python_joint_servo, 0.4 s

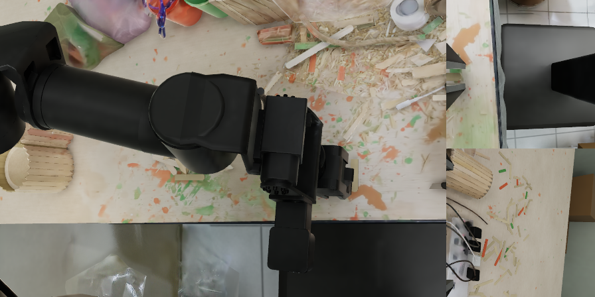R joints 22 -13 -27 -153 0 70 40, 364 -331 242, 80 20 -56, 26 -97 3, 107. L joints -61 23 -113 -113 -29 9 -72, 154 -12 28, -20 1 -98, 0 100 0, 17. Camera 152 -202 718, 8 47 -88, 3 -88 -47
right.servo_j([0.379, -0.218, -0.479, -2.662, 0.002, 1.225, 0.704])
right.gripper.move(0.107)
left.servo_j([-1.067, 0.407, -1.970, -1.976, -0.499, 0.150, -1.257])
left.gripper.move(0.017)

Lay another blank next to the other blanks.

left.servo_j([-1.039, 0.602, -1.939, -2.175, -0.519, 0.368, -1.248])
left.gripper.move(0.018)
